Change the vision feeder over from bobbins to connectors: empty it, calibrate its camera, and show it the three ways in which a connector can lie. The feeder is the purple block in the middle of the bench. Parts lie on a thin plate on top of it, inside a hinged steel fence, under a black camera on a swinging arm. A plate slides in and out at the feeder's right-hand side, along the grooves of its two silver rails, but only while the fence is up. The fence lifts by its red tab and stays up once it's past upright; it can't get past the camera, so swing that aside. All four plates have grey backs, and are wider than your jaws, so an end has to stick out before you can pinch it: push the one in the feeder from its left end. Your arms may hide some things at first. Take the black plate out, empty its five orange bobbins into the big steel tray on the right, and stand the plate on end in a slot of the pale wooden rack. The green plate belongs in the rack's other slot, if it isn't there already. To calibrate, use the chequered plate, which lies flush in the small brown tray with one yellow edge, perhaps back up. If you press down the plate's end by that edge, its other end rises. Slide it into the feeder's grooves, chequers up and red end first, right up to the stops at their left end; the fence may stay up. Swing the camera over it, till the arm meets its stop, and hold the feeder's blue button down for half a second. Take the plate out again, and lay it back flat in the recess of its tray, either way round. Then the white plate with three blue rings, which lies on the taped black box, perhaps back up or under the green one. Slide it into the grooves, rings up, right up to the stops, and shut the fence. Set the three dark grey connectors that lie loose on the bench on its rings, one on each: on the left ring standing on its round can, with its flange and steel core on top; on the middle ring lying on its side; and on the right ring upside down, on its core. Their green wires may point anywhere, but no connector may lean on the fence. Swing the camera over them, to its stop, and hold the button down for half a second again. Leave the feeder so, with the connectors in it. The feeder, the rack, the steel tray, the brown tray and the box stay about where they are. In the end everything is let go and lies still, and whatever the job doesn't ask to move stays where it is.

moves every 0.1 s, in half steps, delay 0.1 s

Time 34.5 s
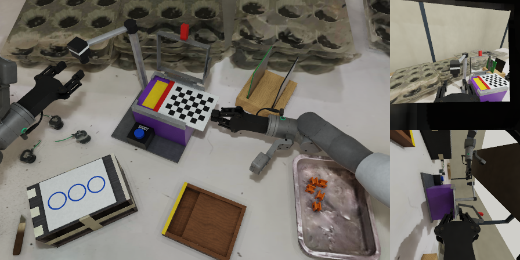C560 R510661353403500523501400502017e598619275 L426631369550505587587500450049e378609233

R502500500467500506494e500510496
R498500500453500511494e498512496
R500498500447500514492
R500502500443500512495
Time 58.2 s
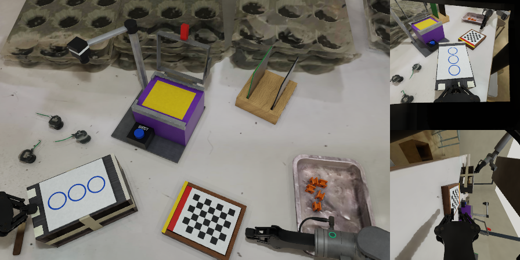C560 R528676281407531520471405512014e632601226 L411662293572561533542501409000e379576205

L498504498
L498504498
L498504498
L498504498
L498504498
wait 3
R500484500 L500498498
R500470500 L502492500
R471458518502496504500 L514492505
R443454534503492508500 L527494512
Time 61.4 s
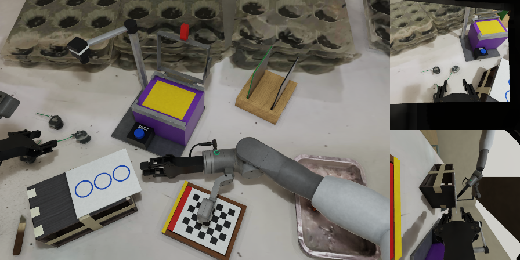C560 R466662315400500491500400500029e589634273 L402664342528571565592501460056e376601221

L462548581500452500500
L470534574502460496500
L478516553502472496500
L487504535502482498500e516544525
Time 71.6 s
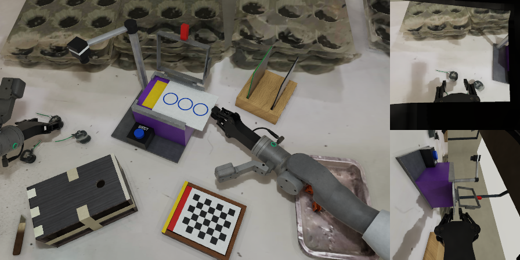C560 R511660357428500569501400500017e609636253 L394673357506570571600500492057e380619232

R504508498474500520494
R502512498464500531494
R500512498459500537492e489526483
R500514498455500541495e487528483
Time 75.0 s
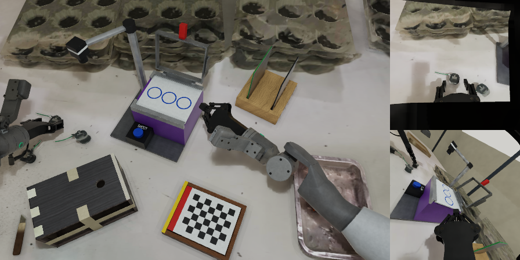C560 R503652360429506570549433556000e601643255 L394681363506570571600500492057e383623237

R486370523445500534523 L500532526
R484364551447498540540e456492553 L501516516498500500462
R487372567449494542529e437490566 L500508504498500500462
R497406594449498544518 L498502500500498500473
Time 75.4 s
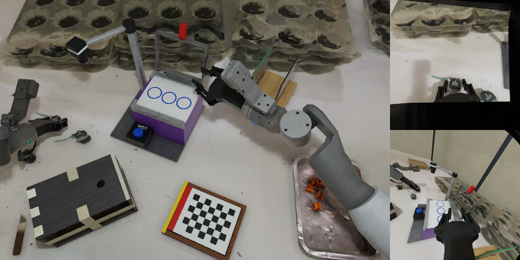C560 R499628368424514564560476576043e596639263 L394685366506571571600500492040e385626241

R500432610451502542505 L498502498500498500481
R489474595462502529500 L498502498500500500481
R479492573477504516500 L498502498500500500481
R466508552487502507500
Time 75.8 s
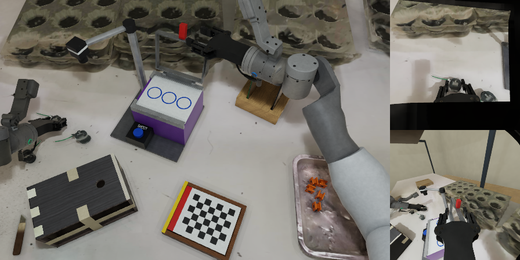C560 R497620387422513561563510577047e582634276 L394685366506570571600499493040e385627241

R457510541
R462512531 L498490498
R470512524 L498478498
R478506494509498493493 L498456502
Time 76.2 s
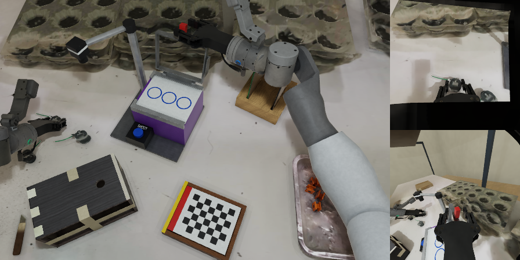C560 R489621394422513561563512577047e575631280 L394684366505571570600500493040e385626241

R480500468517496485493 L498440504
R473504432530494474489 L498446504
R465508409541492467492e539540465 L500462504e500500500
R456524392545490463495e539542461 L500484502e502506500
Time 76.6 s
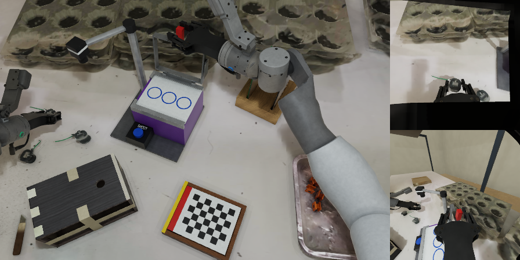C560 R484619383423513562560485578036e578633278 L394675366505571571600500493040e384624240

R456540392545490463500 L502494500
R457560399545488461500
R461572405543488461500
R466588417543490461500
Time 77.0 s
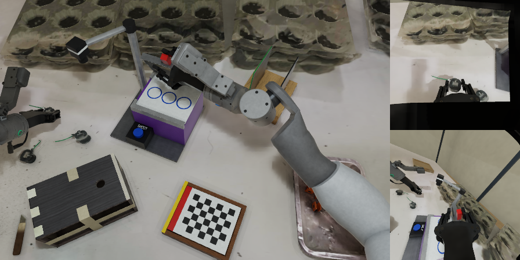C560 R476627364423512562546444569035e585638271 L394674366505570571600500493040e384624240

R469598426543490461500
R478604440539492465500 L517496493500504496490
R485600453536492469500e510518479 L533492486501508492490
R492586469526494474500e503516482 L568480473503514484490
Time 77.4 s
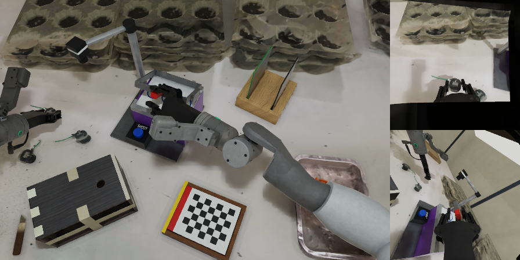C560 R470643352422511562525416548035e589640268 L397673365509570571599497490040e383624238

R497574482518496479500 L595470461506518478490
R499554492515496483500 L614466450506522474490
R500550494513498485500 L618468447506524474490
R502540498513498489500 L620468447506524472490e494504467
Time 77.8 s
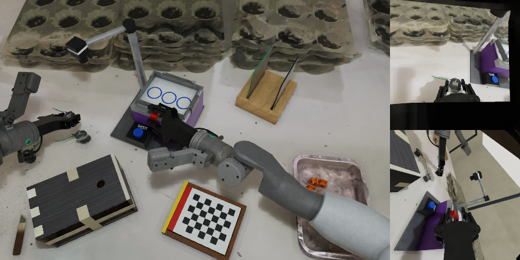C560 R469654350422513561514408537035e590641266 L419666356532563571595480476040e381622232

R502538498511498491500 L620466447504524472490e498512472
R515520489502500494500 L622466447504524470490
R526504480496500500500 L622464447506524470490
R555488460489500507500 L620468447506524472490
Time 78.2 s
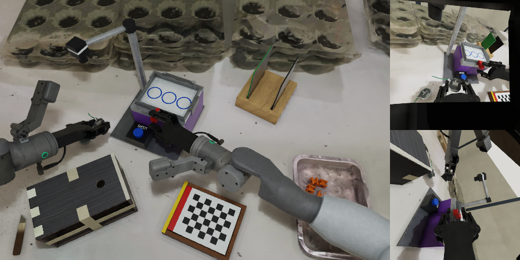C560 R471656348422513561511406533035e593641263 L444659345556551565583462459040e381624228

R578482444485502511500 L620466445506524472490
R588482426474500528507 L622464445506524470490e518544495
R588484416463496543507 L622464445504524470490e526556500
R591492414458496547517 L624464447504524470490
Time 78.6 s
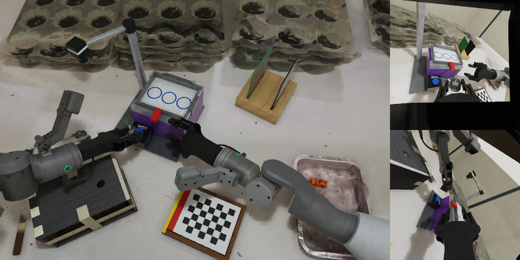C560 R484651336419508559525415546038e605639254 L465652336573538557568451446040e382628226

R592492417456496547514e570480395 L622462447506524470490
R578494422461496543509e557476408 L612468452506522472490
R567496431467498538500 L599472457504518476490
R544500449476496524500 L568480471503512484490e531542508
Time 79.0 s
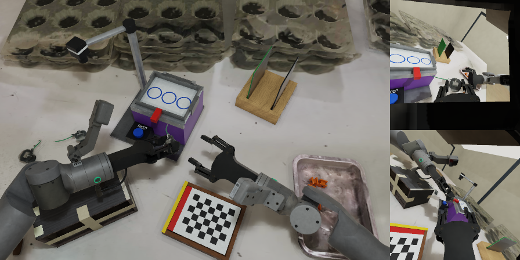C560 R502646319417493556550447569053e618635236 L491645325587518545546441434040e388638228

R529504466485496513500 L546486481503508488490e526532506
R513504483494498504500 L519492493500504494490
R506506494 L506498496
R502506498
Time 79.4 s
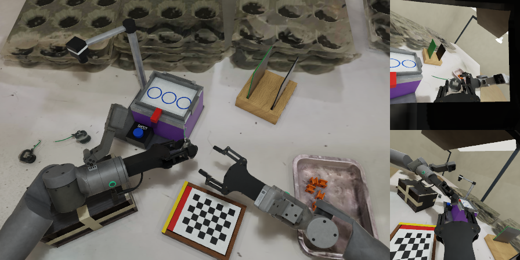C560 R505645315417492555552454572053e622631231 L496643323590514542541439432040e392643229

R502506498
R502506498
R502508498
R502508498
R502508498
R502508498
R502508498
R502506500
R502504500
hold
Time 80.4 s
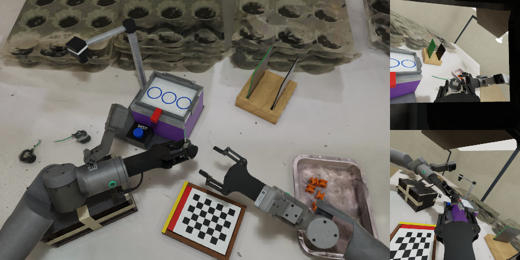C560 R505646314417492555552454573053e622631231 L496643323590514541541439432040e392643229

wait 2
R483500509
R467500516
R454494521502500502494
R454492525502500502494
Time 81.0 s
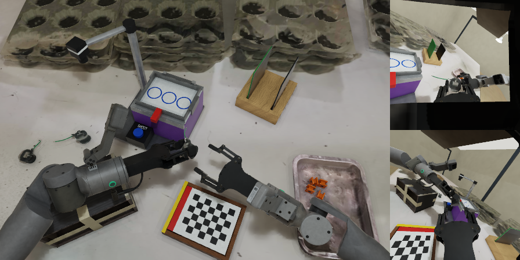C560 R500646317417493555552454572052e619635234 L496643323590514542541439432040e392643229

R460492523
R468494520
R481496511500500500464
R492498501500500500464
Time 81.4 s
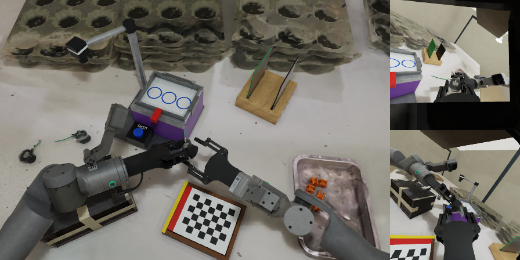C560 R494646321417493555552454572037e614640237 L496643323590514542541439432040e392643229

R498498498500500500475
R496498496500498502486
R496496496500498502485
R496498498500498502485
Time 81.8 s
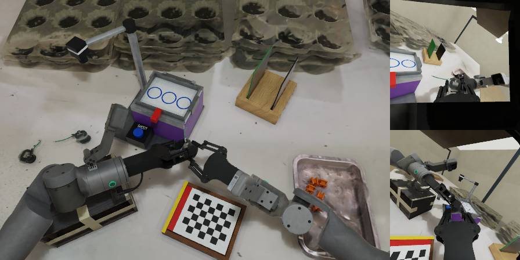C560 R494646321417493555552454572027e614640238 L496643323590514541541439432040e392643229

R496498498
R496496498
R496496496
R496496496
R496496496
R496496498
R496496496
R496498496
R496498498
R496498498
R496496498
R496496496
R496498496
R496498498 L500500500500500500517
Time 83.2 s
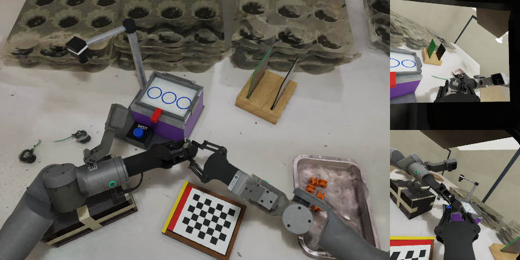C560 R494646321417492555552455572027e614640238 L496643323590514542541439432040e392643229

R496498498 L500500500500500500517
R498496498 L500500500500500500514
hold
hold
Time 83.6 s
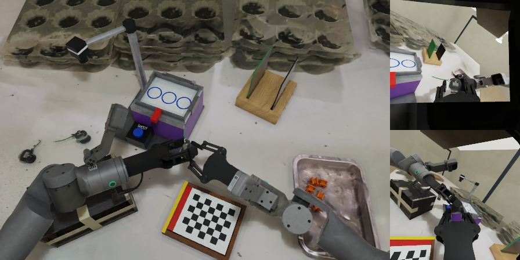C560 R494646321417492555552455573027e614640238 L496643323590514542541439432055e391642229

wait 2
L484498493
L469496486
L441492484500500504500
L421490482497502508500
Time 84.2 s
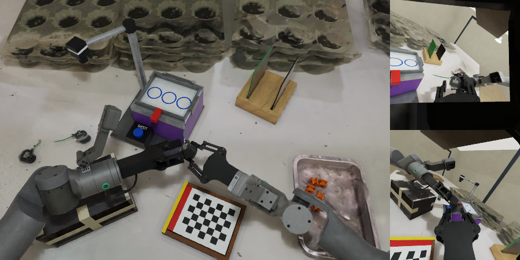C560 R494646321417492555552455573027e614640238 L490642320590514541540439432055e389638228

R498498504508498495490 L417494534496504528500
R495496510517496491490 L426500585493508546500e507482591
R488492521534490480490 L421498613500510556500e521474626
R482490527548486473490 L422504609504514560500
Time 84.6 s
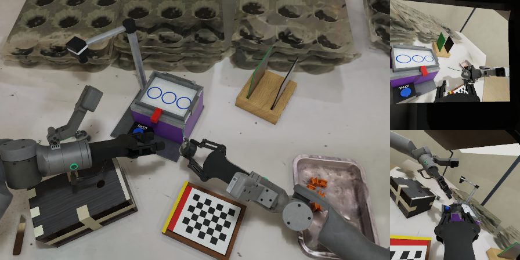C560 R493645322414492550545442568028e613639241 L474644332584541534553450431055e386629237

R485482535556484470490 L417520590503514564500
R485484537559482468490 L420528574503514566500
R487480539559482468490 L416538554503514568500
R487482539559482468490 L415544540501514566500
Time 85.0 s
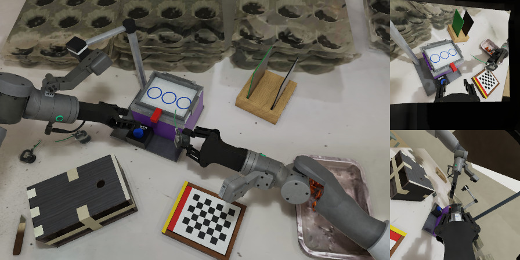C560 R490642327407493537524414545028e610638249 L459650345563573529562477425055e389618255

R489482539559482468490e472490552 L410548525499514566500
R489482541557482466490e468488552 L408552517497516568500
R491478543557482468490 L405550507495518568500
R493478544559482468490 L402550499493520568500
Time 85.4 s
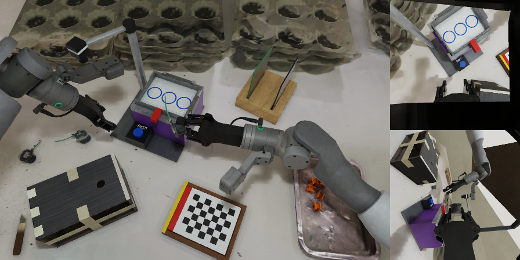C560 R488639335402507520493400501028e604634261 L437662351519596522555509417055e393602264

R495482544557482466490 L395546488489522565500e520436522
R495486542555482464490 L393542480485524565500e521440520
R495486542555480464490 L382532473483528563500
R495490542555480464490 L386528466480532559500
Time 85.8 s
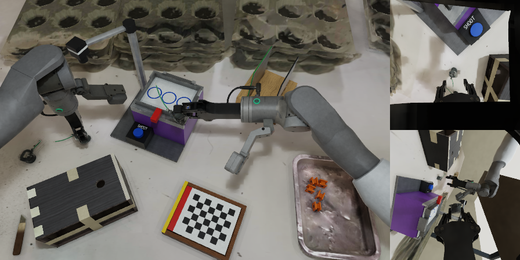C560 R487638343404526513471414459028e599626271 L416670348477596515531522407055e396592268

R497494544553478462490 L385520459476536554500
R497498544553478462490 L387512456472540552500e504460496
R499502546551476460490 L397504458473538542500e499458490
R501508544549476460490 L406496463475538536500
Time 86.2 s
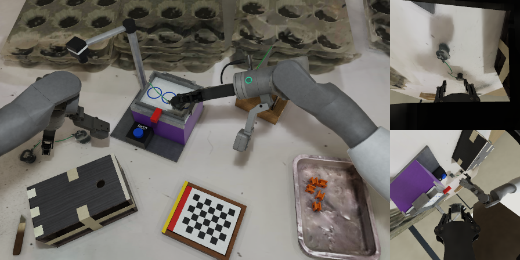C560 R488639351413547512461446425028e592614280 L393673340447584509498510401055e397586268

R504512548549474458490 L436494471482526523500
R506520549547472455490 L460498477489514513500
R505522544541472459490 L483498491496506506500
R503522538535474464490 L492502493
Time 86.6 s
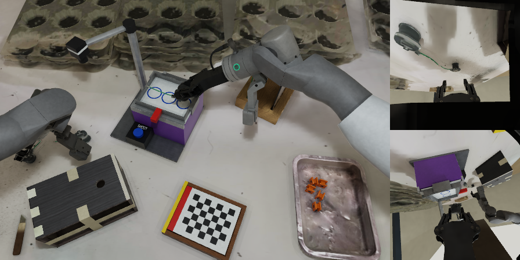C560 R489642360427567515468486406028e585602286 L384672336439579510484500401055e395583265

R502518528524482474490
R501512518513490483490 L498502498
R499506508507494492490
R500502504
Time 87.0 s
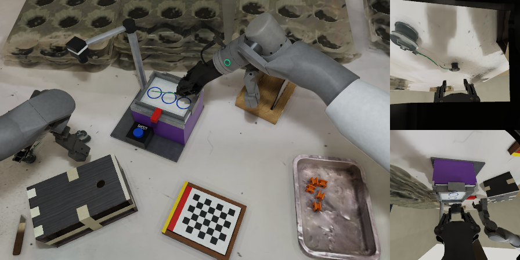C560 R489645364435574517476500403028e579596289 L384672336439579510484500401055e395583265

hold
hold
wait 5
R500516498 L498520498
R500532496 L494538498
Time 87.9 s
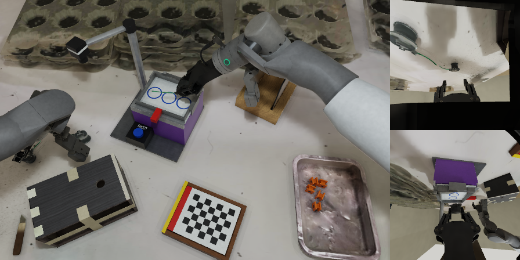C560 R489645365435574517476501403028e579596289 L384673336439579510484501401055e395584265

R500546494 L486554497
R502548496 L480558501
R502540498 L478548500
R504530498 L480534501
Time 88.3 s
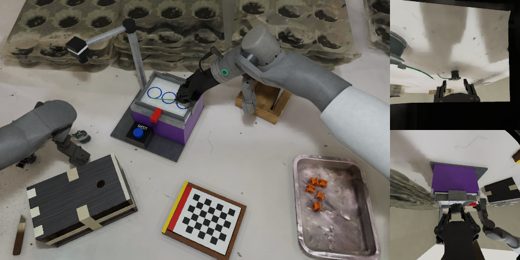C560 R489654364435574517476501403028e579599289 L380683336439579510484500401055e396588267

R502516500498502500514 L488516501500500500464
R502508500500502500505 L496506500500500500464
L500500502500500500475
L500500502500500500481
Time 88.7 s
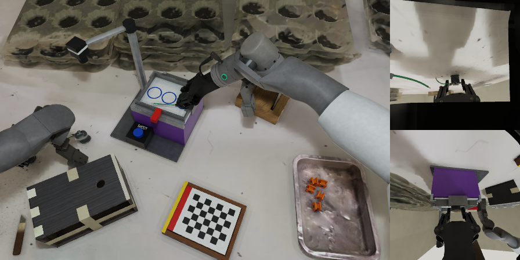C560 R489655364435574517476501403033e579600288 L378685336439578510484500401040e396590267

L502500500500500500481
L504500500500500500481
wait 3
R504484498
R508468499
R521438493
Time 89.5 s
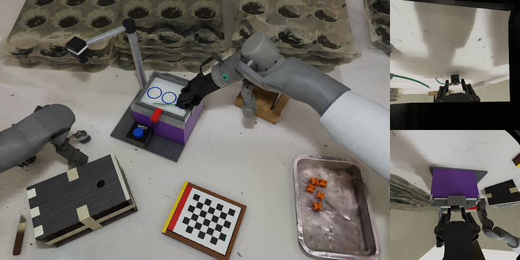C560 R489654364435574517475501403032e580600288 L379685336439578510484500401040e396590267

R531420488
R559434460502500500512 L500484500
R581458432500500500512 L500468500
R598476417500500500536 L513442511507500490490
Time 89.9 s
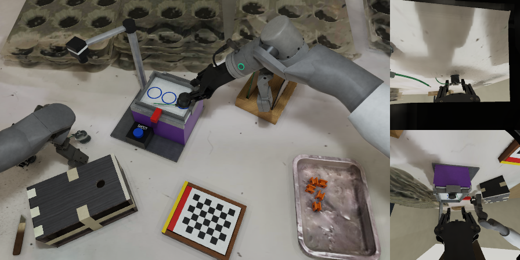C560 R501642356435574517475500403042e593594282 L379682336439579510484500401040e395588266

R597476415502498500530 L529428520511502483490
R584480422502498500519 L569440541525500464490
R571480431 L602460556534500448490
R548486451 L614460553532498442490
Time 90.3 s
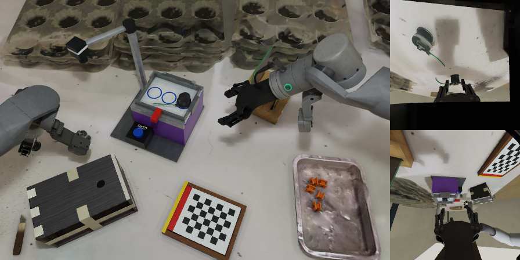C560 R518638340435574517476501403071e611594270 L392673343459589522486518403040e390585260

R530490470 L615452545529498440490
R511494485 L618446535523498438490
R504496496 L614442527517496439490
L615438525510494441490
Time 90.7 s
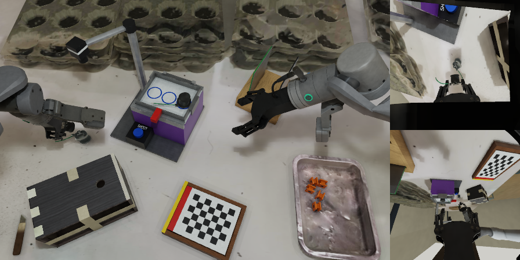C560 R522637336435574517476501403071e616593264 L417663350500593536501536407040e386588254

L615438521504494440490e496528500
L613442522500492442490e503532512
L615448523496490444490
L618458529492492447490
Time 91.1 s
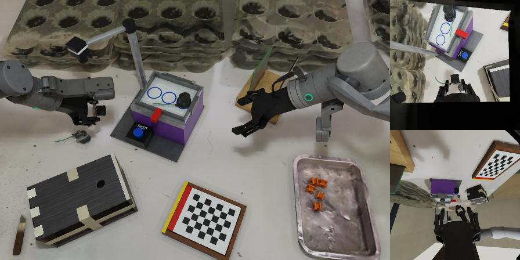C560 R522636336435574517476501403071e616593264 L442651354537586537521531407040e387593256

L620466533490492449490
L617482541485492455490
L617496547483494461490e557550566
L601508550484494469490e563552565
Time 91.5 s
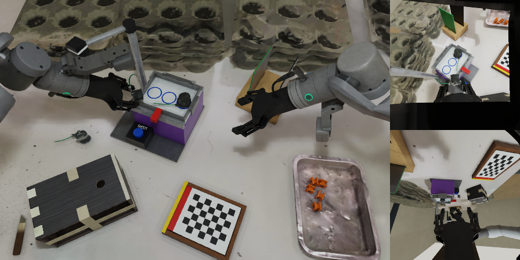C560 R522636336435574517476501403071e616593264 L467646361561573531533513406040e395598266

L589514547484496473490
L555512536489498483490
L534508525495498490490
L511504513
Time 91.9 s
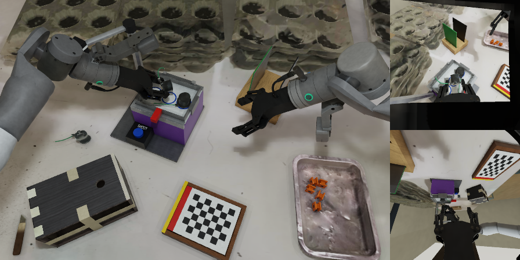C560 R522636336435574517476501403071e616593264 L480648368570566527535501406040e404604275

L504502504
L498498504
L498498502
L498498502
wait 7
L500514502
L502528502
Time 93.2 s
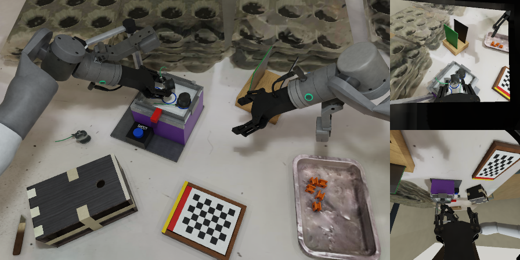C560 R522636336435574517476501403071e616593264 L480649369571565527535501406040e405605276

L502542502
L502546500
L500540500
L500532498
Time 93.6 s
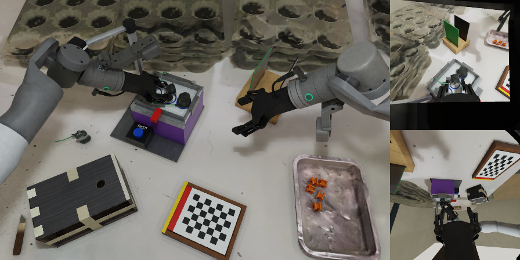C560 R522636336435574517476501403071e616593264 L481656369571565527536501407040e406607276

L500518498498500500514
L500510498498500500505
hold
hold
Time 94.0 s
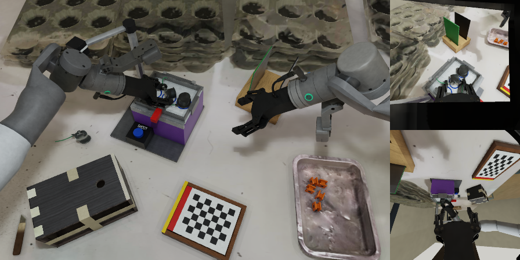C560 R522636336435574517476501403071e616593264 L481658369571565527536500407045e406608276

hold
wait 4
L494482498
L488466497
L471438492502496502500
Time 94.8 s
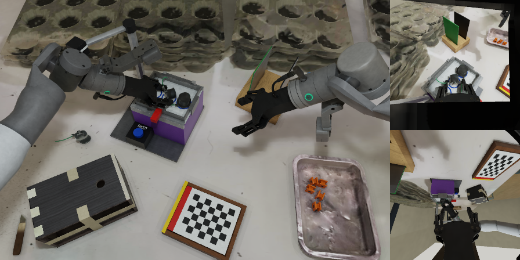C560 R522636336435574517476501403071e616593264 L480656368571566526536499407045e404607274

L457420485502494502500
L418438470500482504500e436492445
L389468458498472506500e422508422
L371506450497466508505
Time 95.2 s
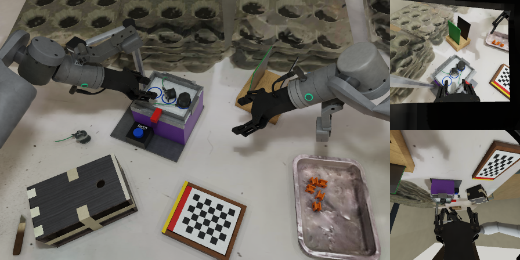C560 R522636336435574517476501403071e616593264 L464646363565569534547499412045e395604266

L375524451497466510505
L379546453493464512512
L383556459491462511509
L389570462489462511506e471520434
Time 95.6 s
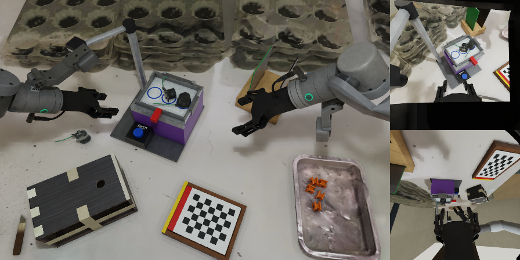C560 R522636336435574517476501403071e616593264 L442652355551573545566500425054e384606251

L388576464487462511500e478520444
L404572465483466511500
L412562469483470511500
L441540482489480507500
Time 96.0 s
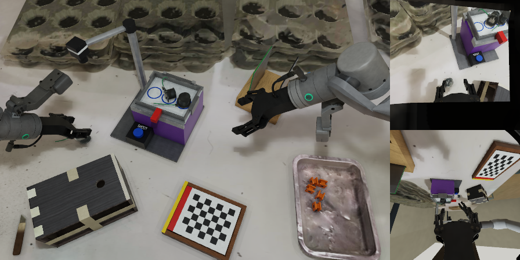C560 R522636336435574517476501403071e616593264 L419668348531582547584500446057e380608241

L459524489492486505500
L482508495496494502500
L494500500
hold
